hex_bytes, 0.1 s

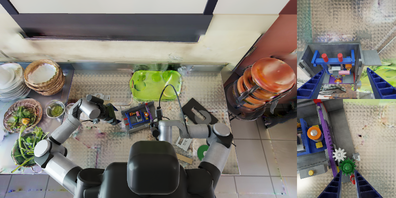R 87 1090 314, -6 88 47, 99 0 14, 25. L -181 1072 360, 38 92 13, -34 0 94, 77. Camera 1171, 2 91 41, 100 -2 0

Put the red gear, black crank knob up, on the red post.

7EC8457877FF7E189EC588008008008008008003D0
